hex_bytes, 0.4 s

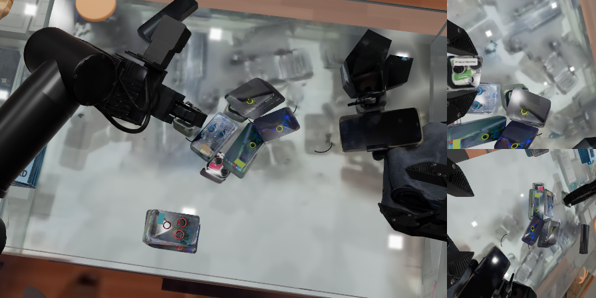R 285 906 232, -52 75 42, 64 1 77, 74. L -65 1000 409, 36 92 18, 81 -21 -55, 48. Camera 1061, 0 95 32, 100 0 0

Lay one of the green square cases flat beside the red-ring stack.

80080080080080080046E7AC8807F78418147C09AA
